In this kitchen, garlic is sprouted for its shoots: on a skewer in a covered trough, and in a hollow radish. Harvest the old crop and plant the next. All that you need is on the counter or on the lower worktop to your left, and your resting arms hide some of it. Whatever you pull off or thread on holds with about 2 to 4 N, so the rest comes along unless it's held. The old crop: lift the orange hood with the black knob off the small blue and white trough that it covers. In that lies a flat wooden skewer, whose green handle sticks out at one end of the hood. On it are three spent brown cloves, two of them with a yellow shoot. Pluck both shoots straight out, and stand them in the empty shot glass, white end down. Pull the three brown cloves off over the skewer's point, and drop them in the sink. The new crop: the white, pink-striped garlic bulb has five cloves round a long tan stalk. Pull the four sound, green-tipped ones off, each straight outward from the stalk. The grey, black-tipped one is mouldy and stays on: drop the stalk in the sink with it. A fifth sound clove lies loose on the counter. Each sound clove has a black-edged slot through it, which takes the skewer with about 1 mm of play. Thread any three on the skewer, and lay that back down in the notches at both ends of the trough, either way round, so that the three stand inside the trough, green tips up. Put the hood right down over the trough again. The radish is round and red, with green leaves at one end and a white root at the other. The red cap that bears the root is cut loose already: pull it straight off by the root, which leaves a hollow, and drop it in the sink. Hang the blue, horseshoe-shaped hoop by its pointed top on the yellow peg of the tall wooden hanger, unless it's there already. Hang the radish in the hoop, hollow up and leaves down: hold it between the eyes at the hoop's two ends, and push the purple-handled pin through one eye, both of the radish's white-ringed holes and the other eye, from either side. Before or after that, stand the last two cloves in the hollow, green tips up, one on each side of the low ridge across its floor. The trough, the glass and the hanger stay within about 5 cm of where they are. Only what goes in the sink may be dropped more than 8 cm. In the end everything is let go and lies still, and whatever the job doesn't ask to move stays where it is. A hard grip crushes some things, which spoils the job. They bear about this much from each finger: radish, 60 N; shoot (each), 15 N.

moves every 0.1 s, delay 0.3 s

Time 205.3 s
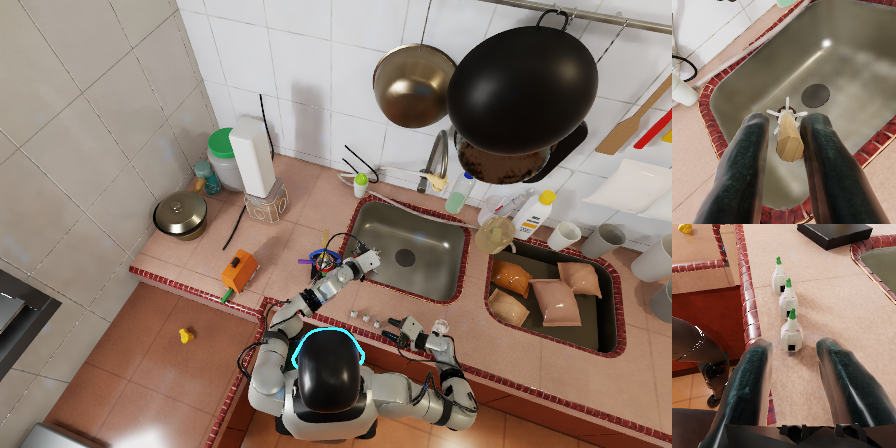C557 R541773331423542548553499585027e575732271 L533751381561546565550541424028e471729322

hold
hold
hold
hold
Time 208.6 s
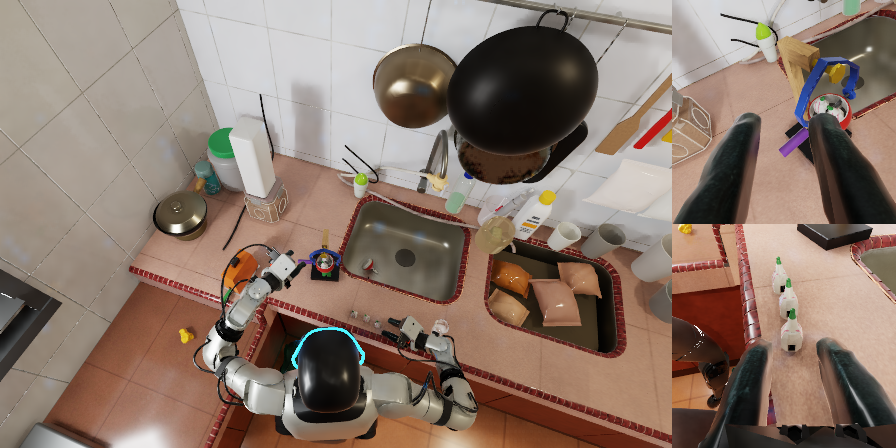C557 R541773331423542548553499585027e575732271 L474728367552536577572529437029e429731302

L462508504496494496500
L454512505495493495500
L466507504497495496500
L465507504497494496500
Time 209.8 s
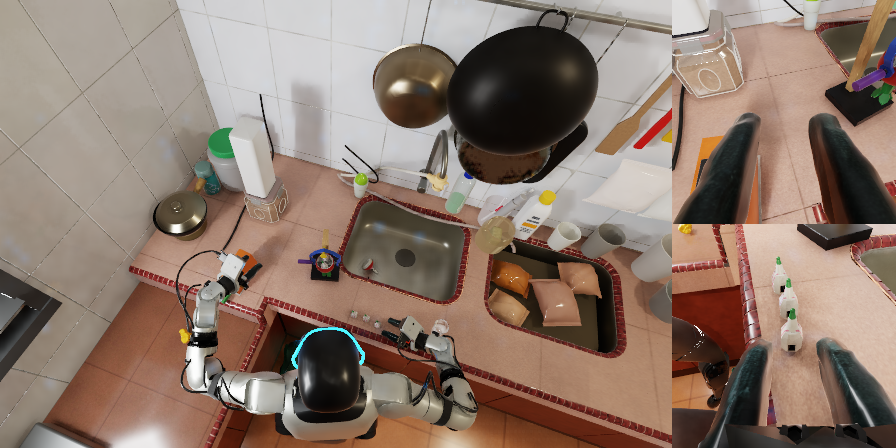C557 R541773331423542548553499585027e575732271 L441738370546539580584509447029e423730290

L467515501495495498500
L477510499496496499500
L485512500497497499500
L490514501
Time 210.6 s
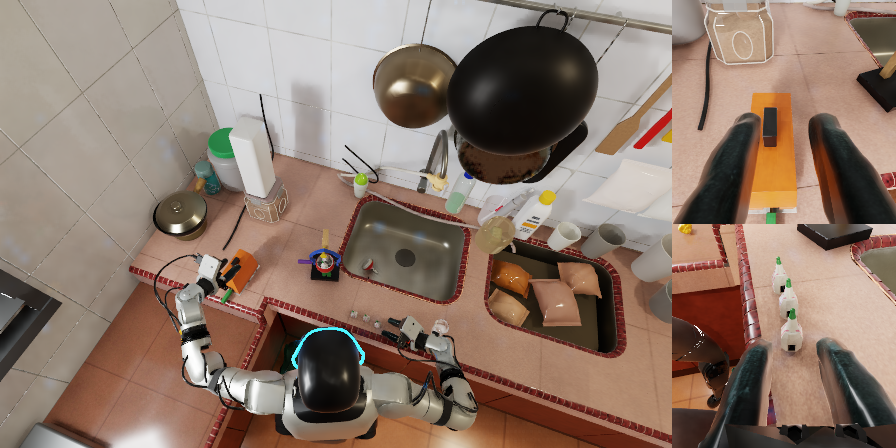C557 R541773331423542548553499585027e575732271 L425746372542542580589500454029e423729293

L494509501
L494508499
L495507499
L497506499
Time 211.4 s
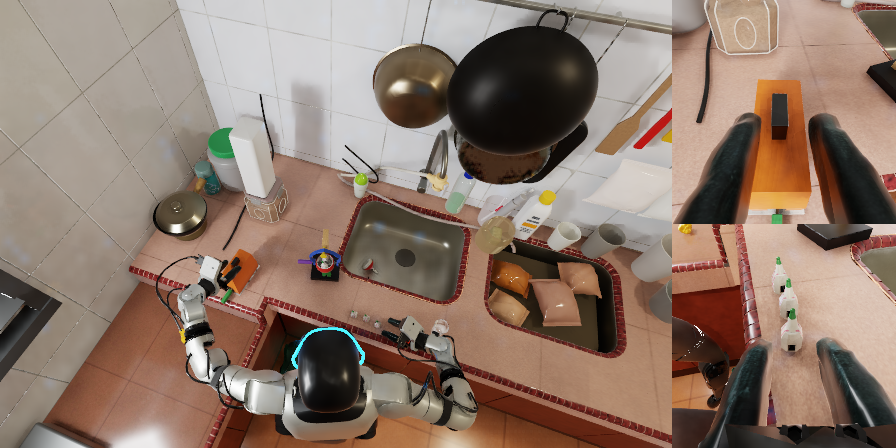C557 R541773331423542548553499585027e575732271 L424751373541543580589499454029e425731296

L497501498
L497501498
L497501498
L497501498
L498501499
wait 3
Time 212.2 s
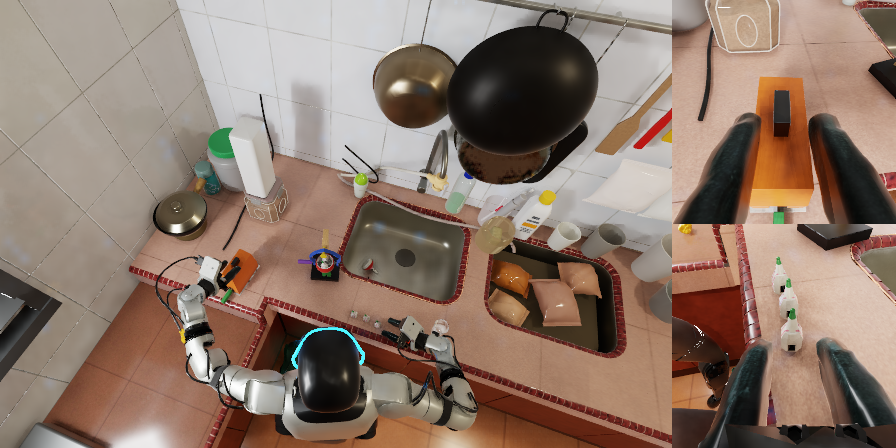C557 R541773331423542548553499585027e575732271 L423752373541544580589499455029e425731296

hold
L502502503
L503504506
L505504509
L505505509
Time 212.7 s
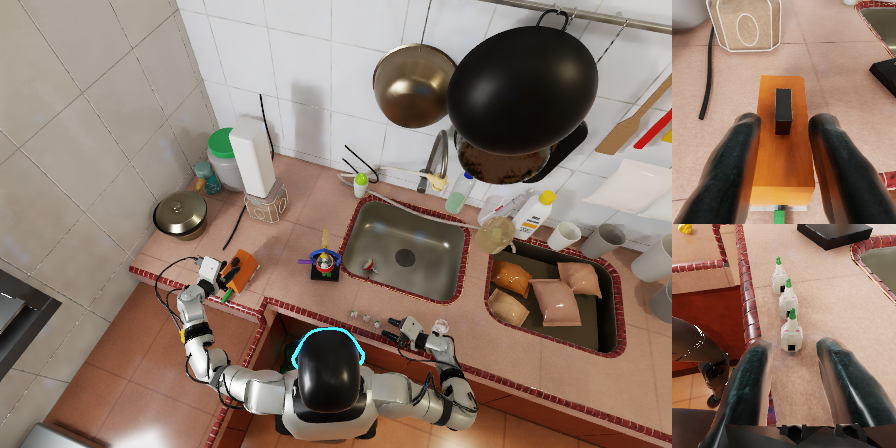C557 R541773331423542548553499585027e575732271 L423752373541544580589499455029e425731296

L505505508
L504505508
L504504508500501501500
L504504507
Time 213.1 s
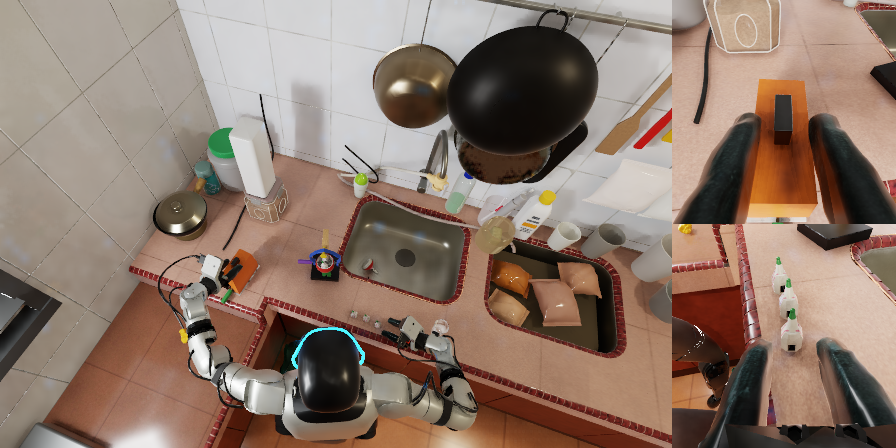C557 R541773331423542548553499585027e575732271 L424753375541544580589498455029e426731298

L504504506
L504503504
L503502502
L503501501
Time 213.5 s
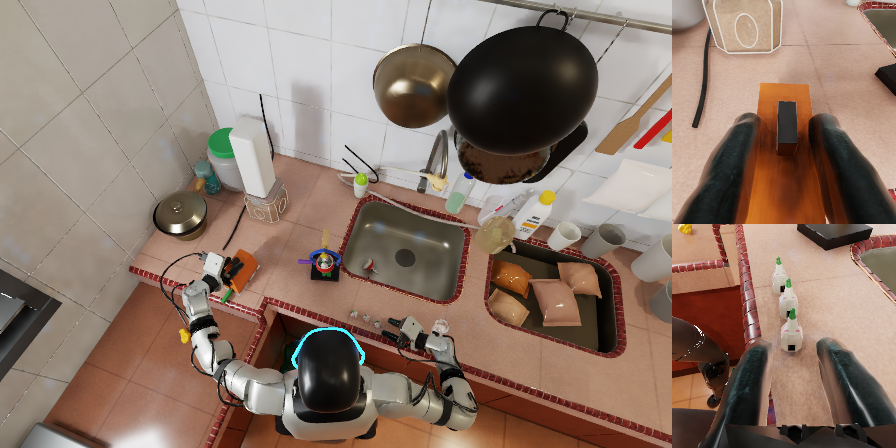C557 R541773331423542548553499585027e575732271 L424754377541544580589498455029e427731301

L503500501
L503500501
L503501501
L503500501
L502499501
L502499501
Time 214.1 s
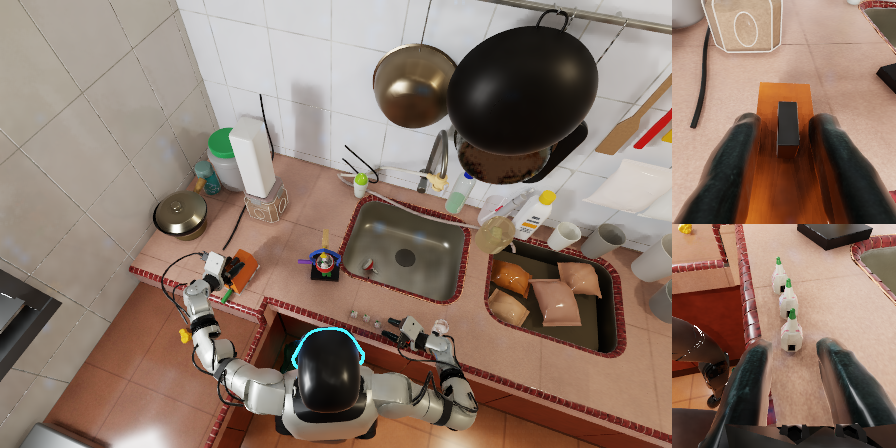C557 R541773331423542548553499585027e575732271 L425755378541544580589498455029e428731301

hold
hold
hold
L500500500501500499471
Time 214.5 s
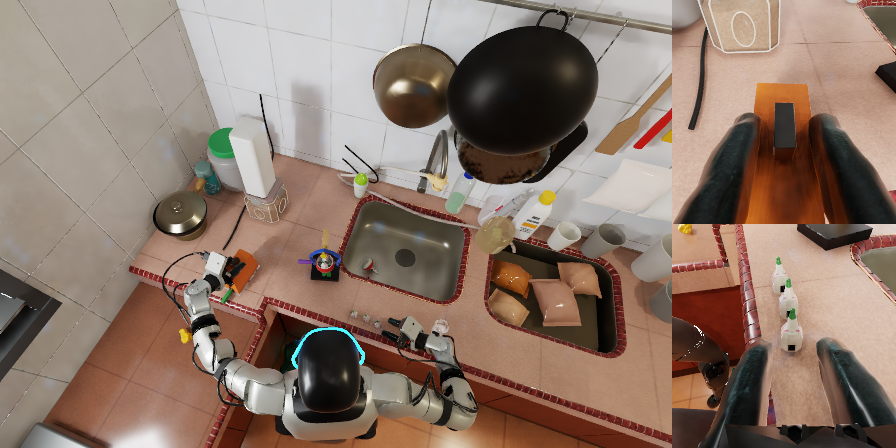C557 R541773331423542548553499585027e575732271 L425755378541544580589499454029e428731302

L500500500501500499471
L499500500501500500486
L499500500500500500489
L499500500500500500489
L499500500500500500489
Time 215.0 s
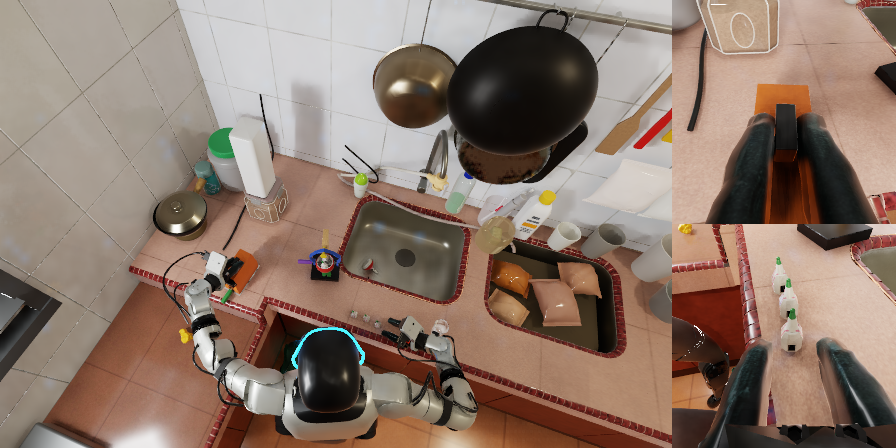C557 R541773331423542548553499585027e575732271 L426755378542544580589499454012e428731302

L499498500
L500495500
L500489500
L499483500
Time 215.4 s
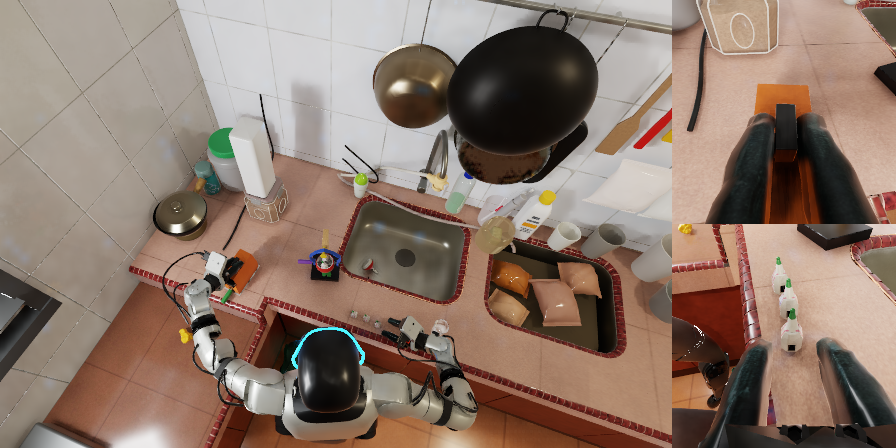C557 R541773331423542548553499585027e575732271 L426755378542544580589499454012e428731302

L499479500
L500476501
L501474501
L500474501
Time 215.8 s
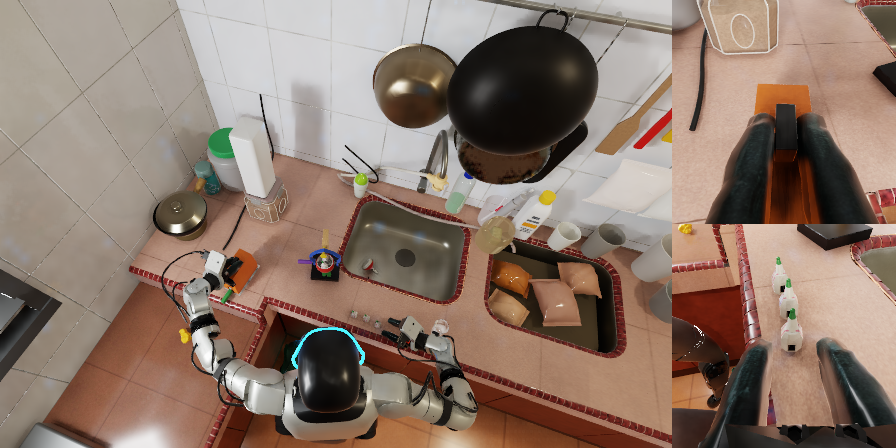C557 R541773331423542548553499585028e575732271 L425753378541545579589499454012e427730301

L500473502
L500471502
L500471502
L499472502
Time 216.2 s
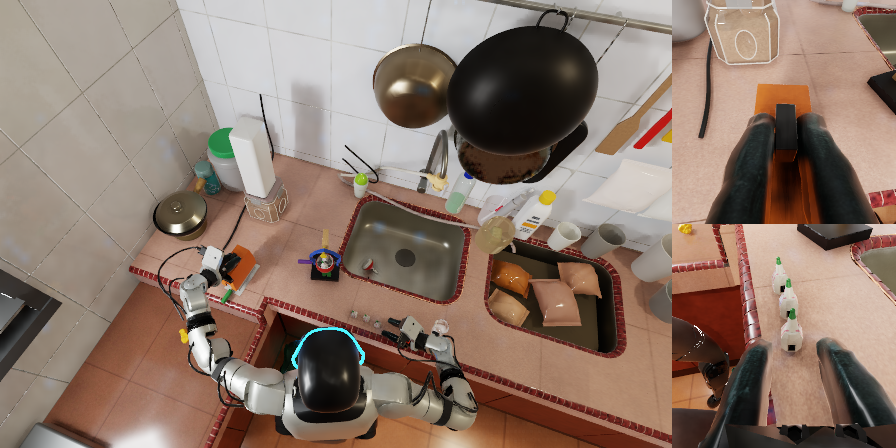C557 R541773331423542548553499585028e575732271 L425746378541545579589499454012e426727301

L499472502
L497474502
L496483500
L497491500
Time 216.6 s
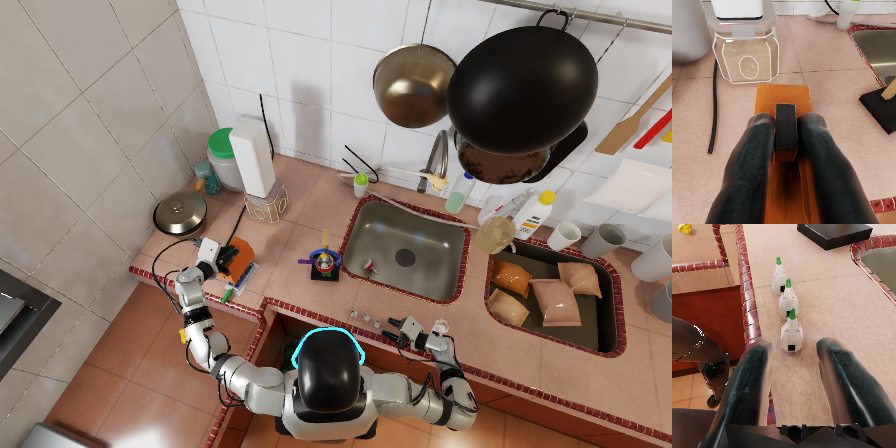C557 R541773331423542548553499585028e575732271 L426737379542543580589499454012e426723303

L497497499
L498497499
L499498499
L499498500
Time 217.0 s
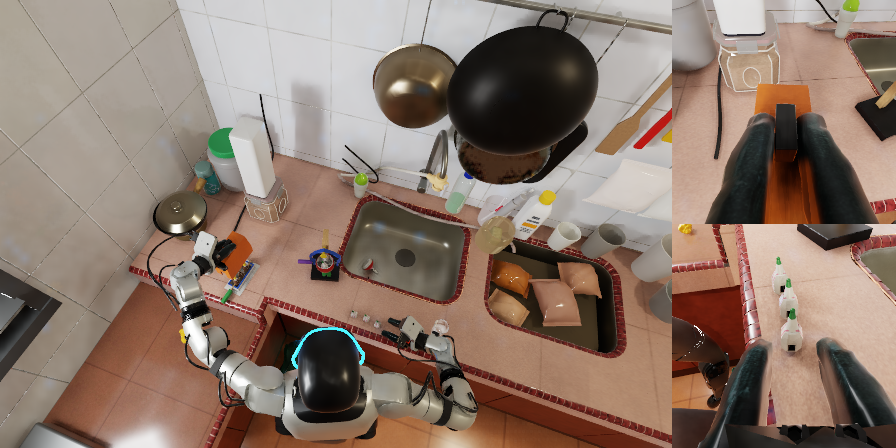C557 R541773331423542548553499585028e575732271 L425730380542543580589499454012e426718305

L499497500
L499498500
hold
hold
hold
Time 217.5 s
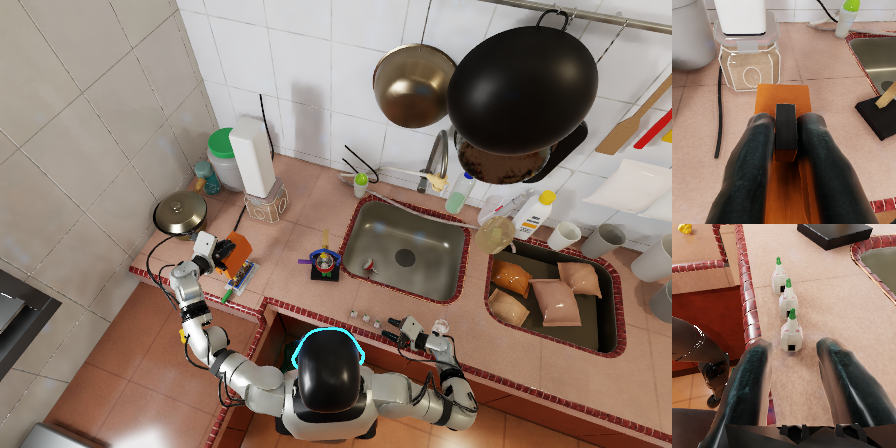C557 R541773331423542548553499585028e575732271 L425730380542544580589498454012e426718305

L504499499
L507499498
L517498497
L524496496
L530495494
L532494494
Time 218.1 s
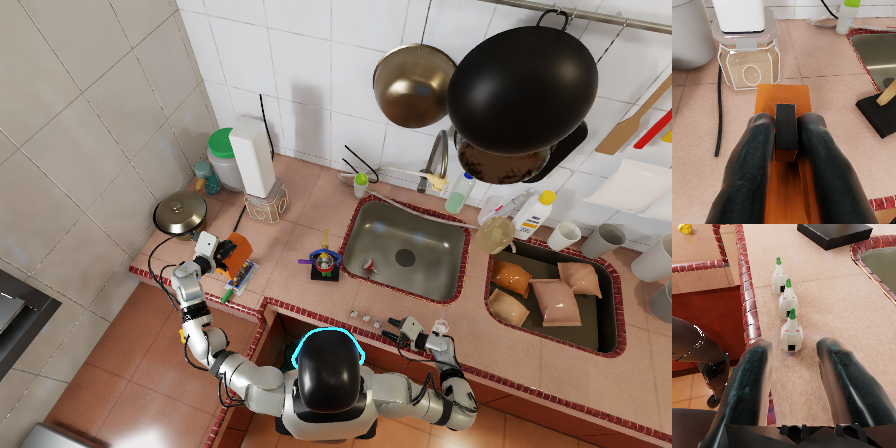C557 R541773331423542548553499585028e575732271 L426730380541545579589500454012e426719304

L533498494
L533503493
L532512493500499497490
L532519493
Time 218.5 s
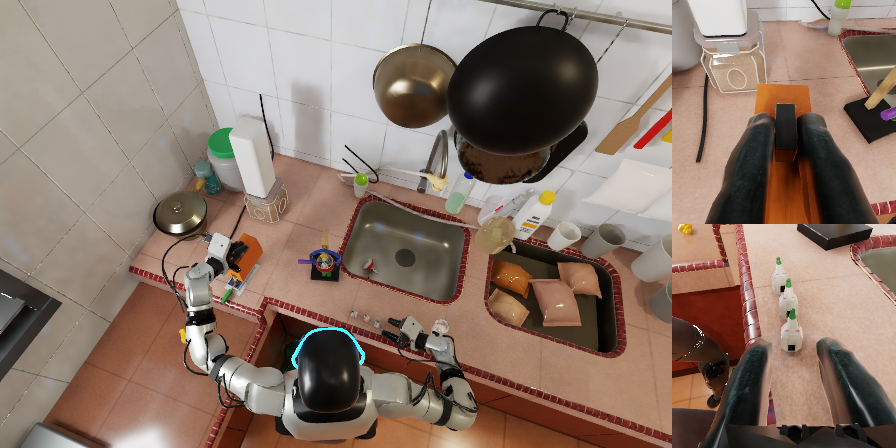C557 R541773331423542548553499585028e575732271 L436730378541545579589500454012e425723301

L521513496
L518513496
L520519496
L519518495
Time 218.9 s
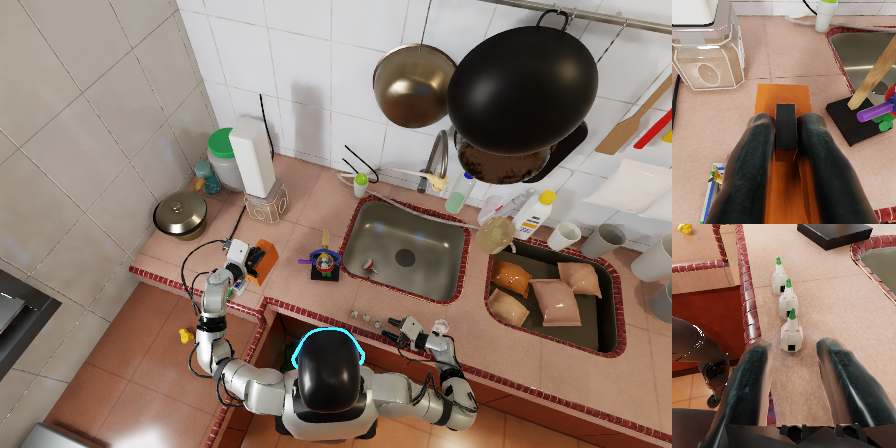C557 R541773331423542548553499585028e575732271 L447735376542545579589498454012e427730301

L515517497
L512519498
L511517498500500498490
L504515500
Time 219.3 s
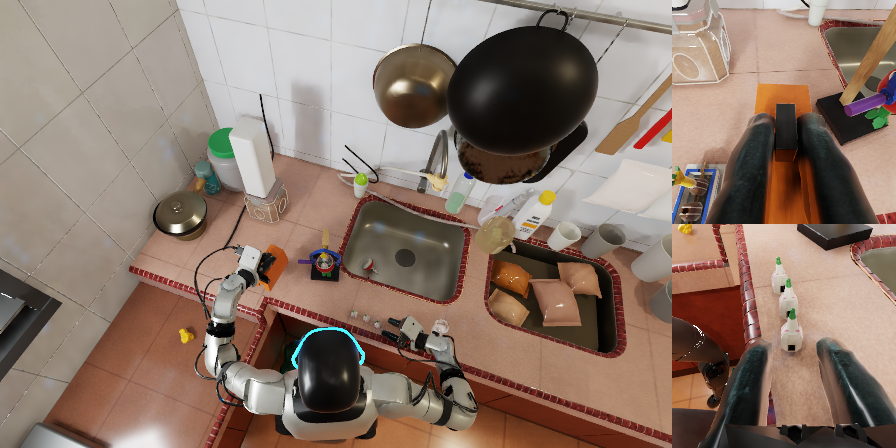C557 R541773331423542548553499585028e575732271 L453742375541545579589498455012e430736299

L501515500
L501516500
L501514500
L501512500
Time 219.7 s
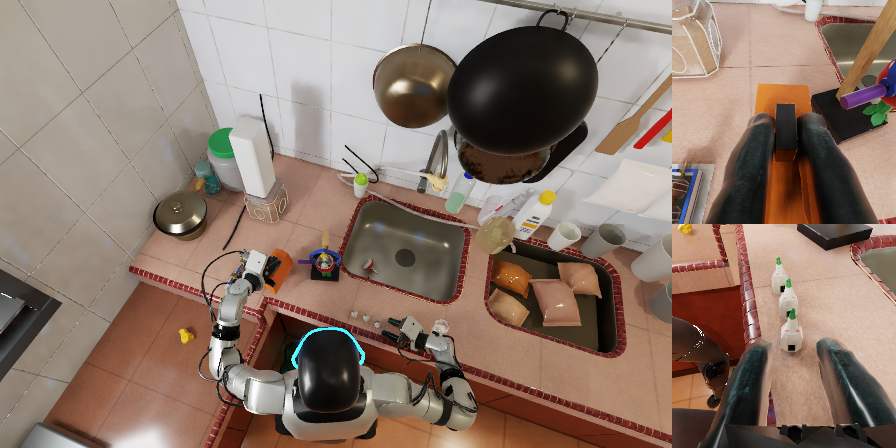C557 R541773331423542548553499585028e575732271 L457747375542544579589497455012e431740298

L500512500
L500511500
L500509500
L500509499
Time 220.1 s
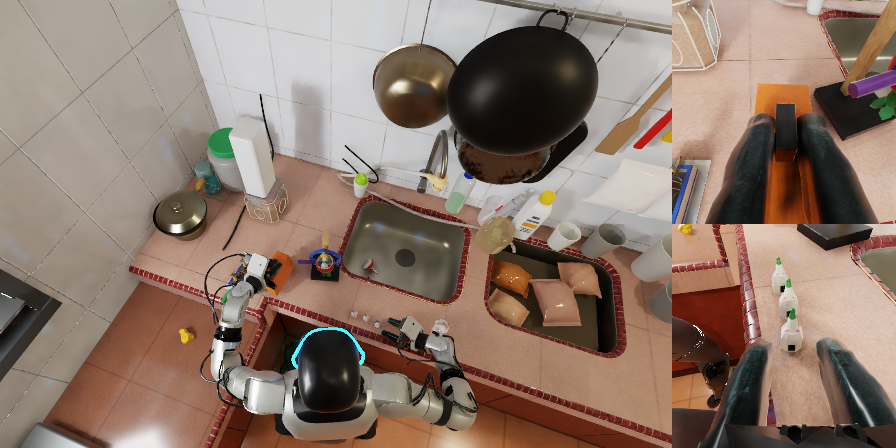C557 R541773331423542548553499585028e575732271 L457752375542544580589497455012e432741297

L500510499
L501508499
L501505499
L501503499
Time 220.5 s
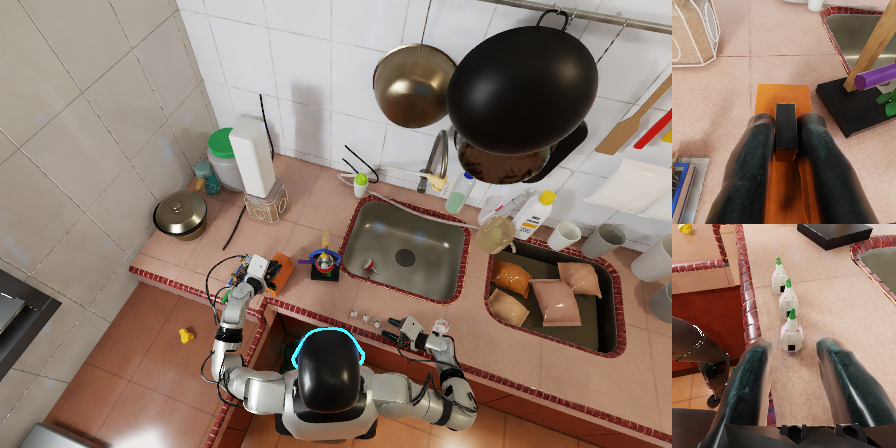C557 R541773331423542548553499585028e575732271 L457754375542544580589497455012e432742296

L500503499
L500503499
L501502499
hold
hold
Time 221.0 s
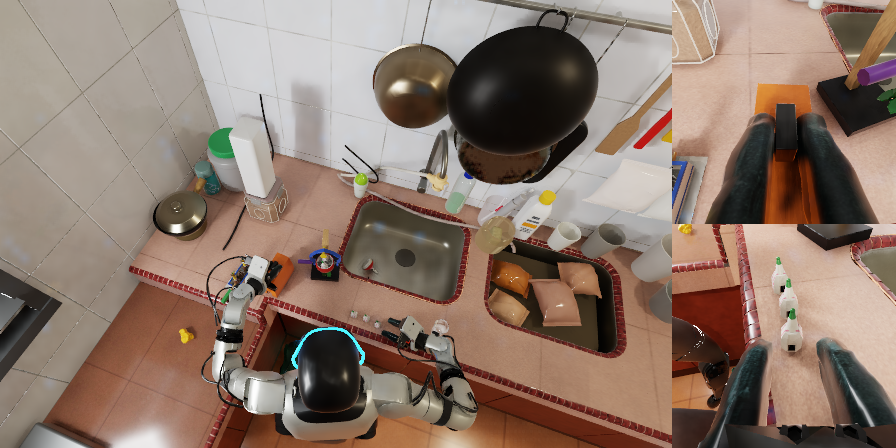C557 R541773331423542548553499585028e575732271 L457755375542544580589497455012e433743296

hold
L500500500500499500518
L499500500500499500518
L499500500500500500513
L499502499
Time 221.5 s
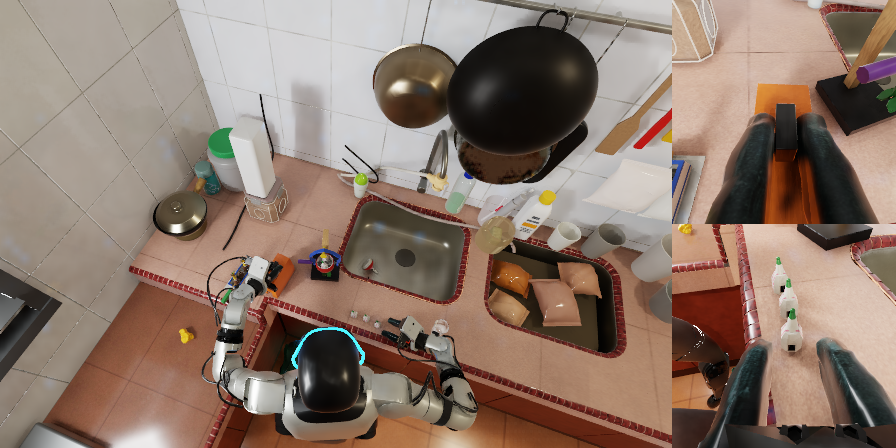C557 R541773331423542548553499585028e575732271 L457756375542544580589497455012e433743295

L499502499
hold
hold
hold
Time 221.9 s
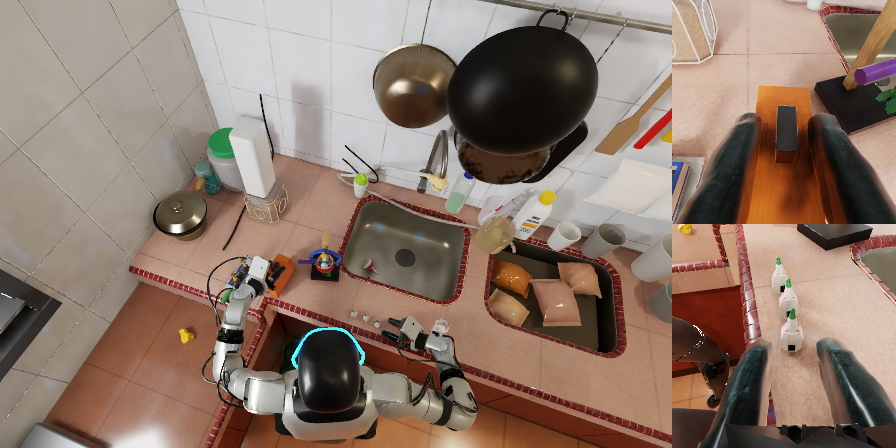C557 R541773331423542548553499585028e575732271 L457756375542543580589497455028e433743295

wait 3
L498496498
L497491496
L496482491
L496475487
L487481484497500500500
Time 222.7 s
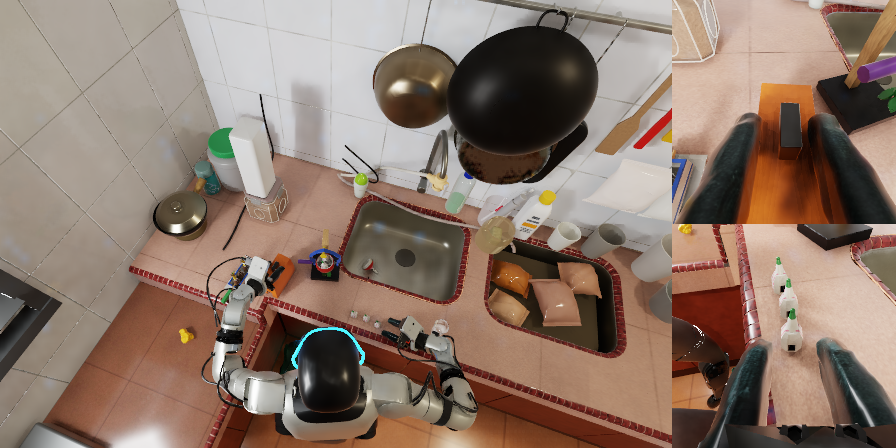C557 R541773331423542548553499585028e575732271 L457756375542544580589497455028e433743295

L480490482494500502500
L474505483492501503500
L472514485491501503500
L471518488491501503500
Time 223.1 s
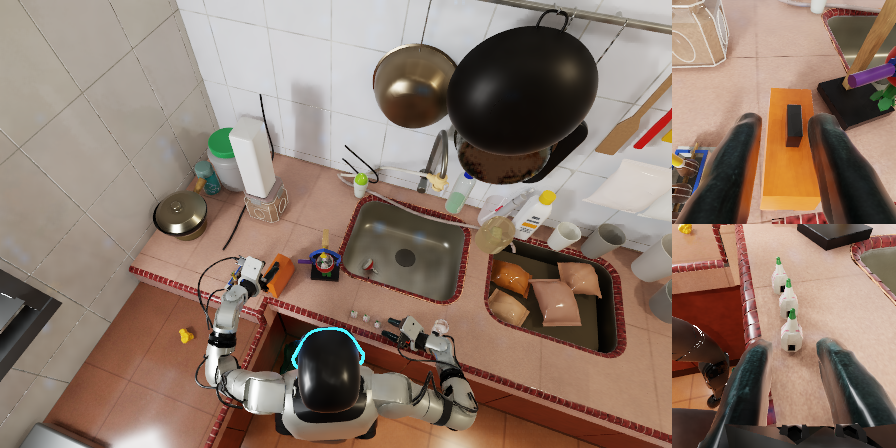C557 R541773331423542548553499585028e575732271 L453749371540545580590499456028e429740294

L469518489491500504500
L467521488490500505500
L467523488490500505500
L466523488490500505500
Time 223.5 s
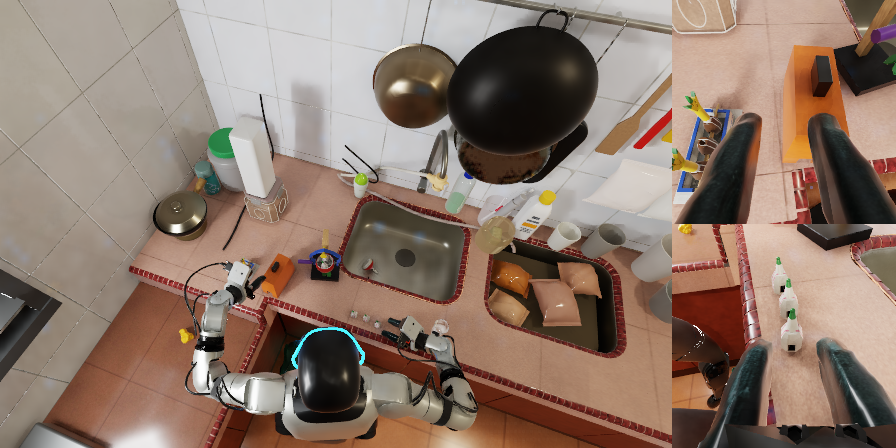C557 R541773331423542548553499585028e575732271 L443752365539555574589498455028e425736289

L466524487489500506500
L466524487489500506500
L478516491493499504500
L480513493495499503500
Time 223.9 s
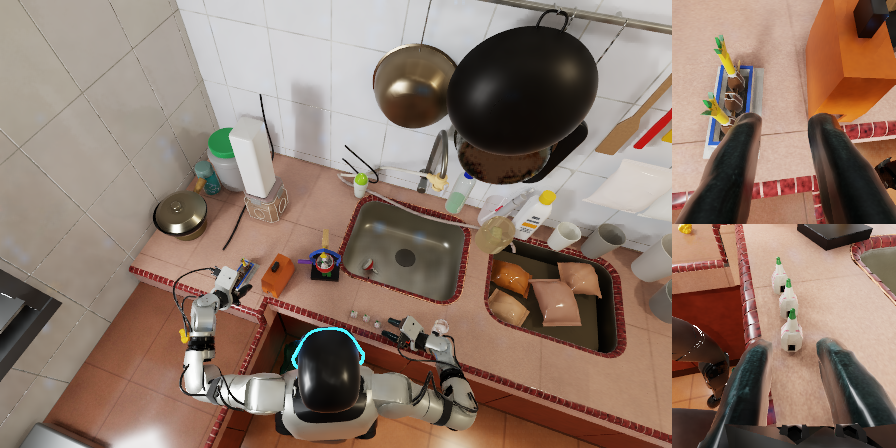C557 R541773331423542548553499585028e575732271 L432759361536565567589498455028e422731287

L481512493495500503500
L478514492494499503500
L481511493495500503500
L484509494495500503500
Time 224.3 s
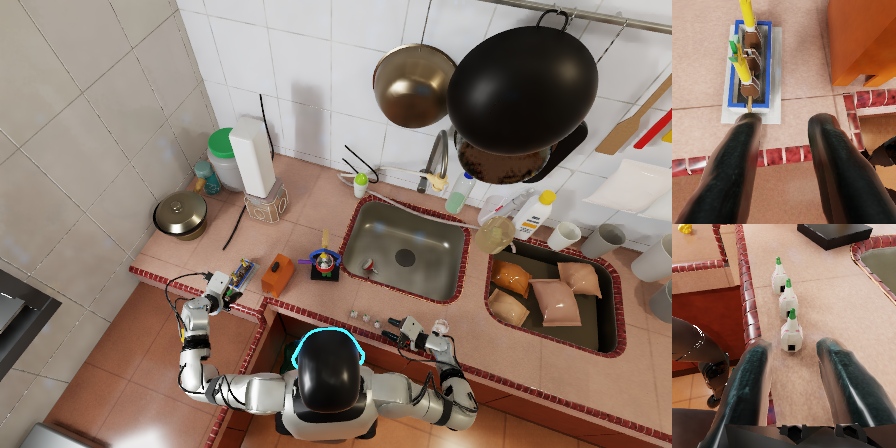C557 R541773331423542548553499585028e575732271 L423766356532574560589498455028e421729287

L487506496496500503500
L489505496497499502500
L490505496498499502500
L491504497498499501500
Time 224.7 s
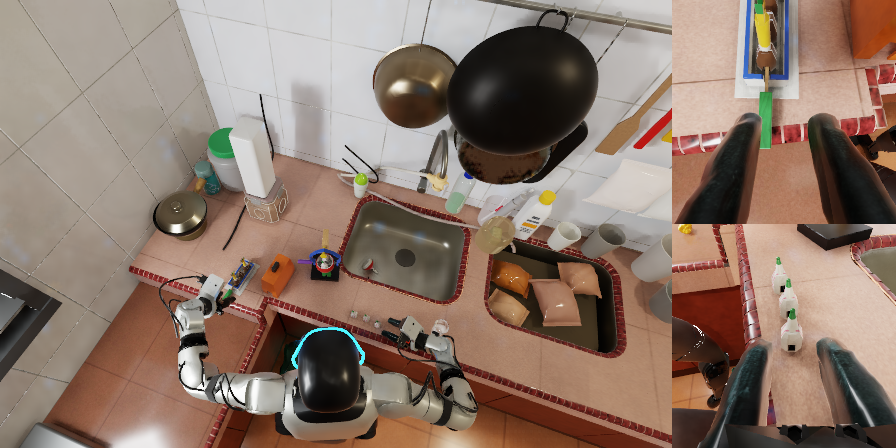C557 R541773331423542548553499585028e575732271 L418770354530577556589498455028e421728288

L491504497498499501500
L492503498498499501500
L493504497498500501500
L496502498
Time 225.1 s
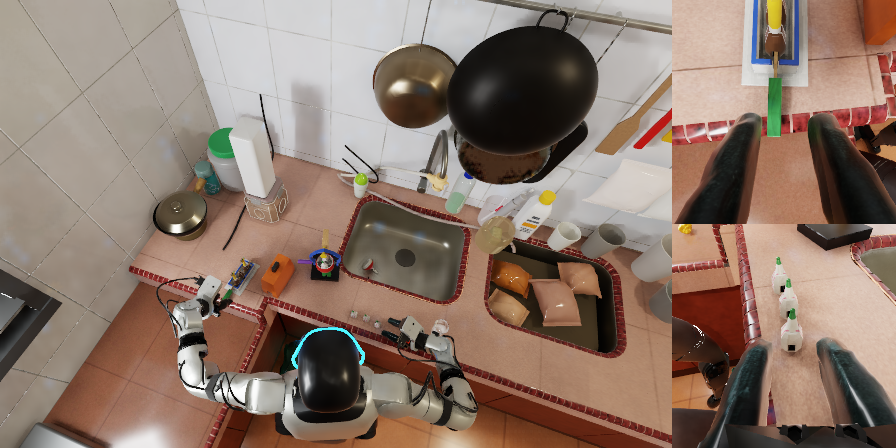C557 R541773331423542548553499585028e575732271 L415772353529580553589498455028e422728289

L497502499
hold
hold
hold
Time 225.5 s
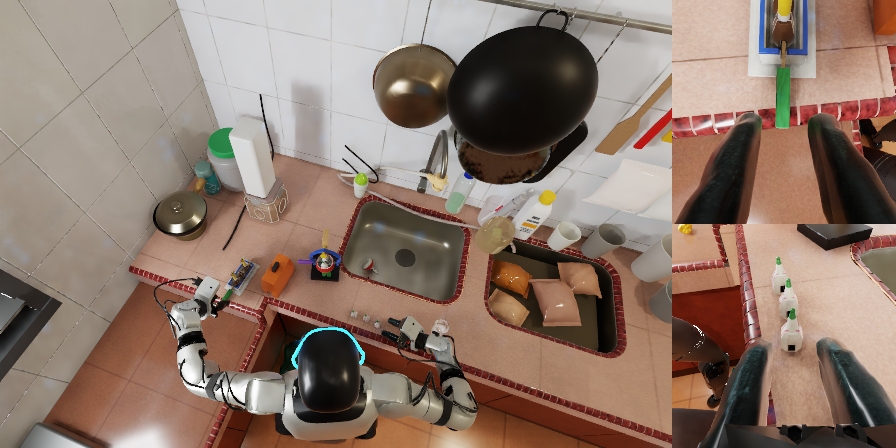C557 R541773331423542548553499585028e575732271 L413772352528581552589499455028e422728289

hold
L502504502
L503508505
L503511506
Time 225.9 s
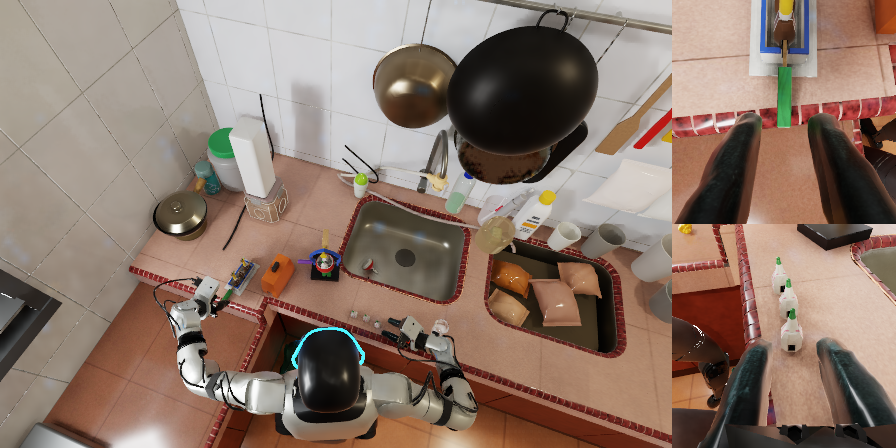C557 R541773331423542548553499585028e575732271 L412772352528581552589499455028e422728290

L501511506
L501510504
L501508504
L501507504
